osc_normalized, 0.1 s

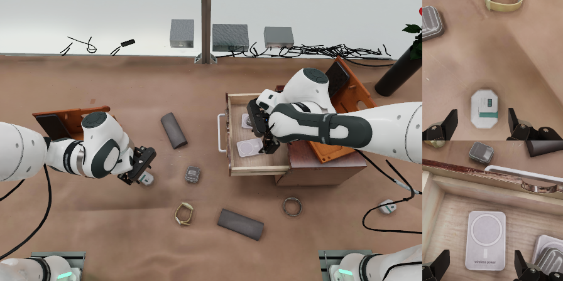R 438 -188 167, -6 27 -96, 98 18 -1, 86. L 353 241 61, -13 -20 -97, -85 52 0, 69. Camera 14 7 1021, 45 -3 -89, -1 -100 2

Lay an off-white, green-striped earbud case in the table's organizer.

[-0.006, 0.021, -0.042, -0.004, -0.002, -0.003, -0.94, 0.002, -0.001, -0.052, 0.000, 0.001, -0.014, -0.56]
